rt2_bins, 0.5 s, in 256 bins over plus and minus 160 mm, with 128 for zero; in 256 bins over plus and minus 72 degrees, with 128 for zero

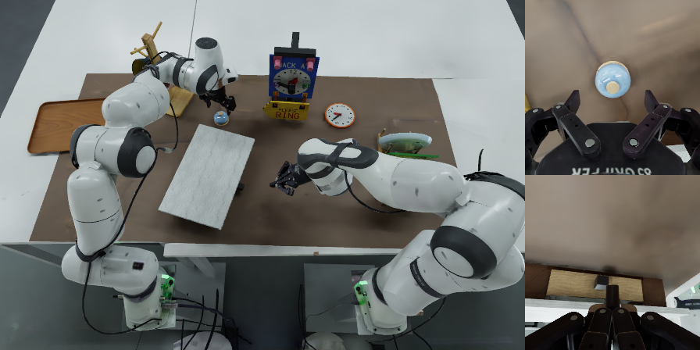R 317 -30 90, -1 70 -71, -100 -2 0, 1. L 661 193 63, -1 1 -100, -39 -92 0, 88. Camera -168 -4 1145, 44 1 -90, 2 -100 0

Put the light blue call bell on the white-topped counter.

0 128 128 128 128 128 128 255 127 128 99 128 128 128 1
